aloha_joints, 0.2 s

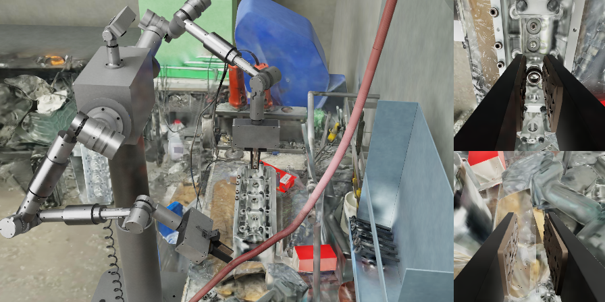R joints 61 -105 -69 -132 32 54 -10, 372 -437 157, 78 2 -62, 0 -100 -2, 19. L joints -60 111 72 -59 -29 -72 54, 431 -119 264, 0 -1 -100, 100 4 0, 12. Camera 487 -1560 1301, -9 82 -56, 99 10 0
[-1.048, 1.935, 1.265, -1.022, -0.498, -1.252, 0.943, 0.15, 1.056, -1.826, -1.200, -2.311, 0.561, 0.934, -0.171, 0.24]

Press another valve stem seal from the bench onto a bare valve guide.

[-1.046, 1.937, 1.263, -1.026, -0.498, -1.245, 0.944, 0.07, 1.056, -1.826, -1.200, -2.311, 0.561, 0.934, -0.171, 0.25]
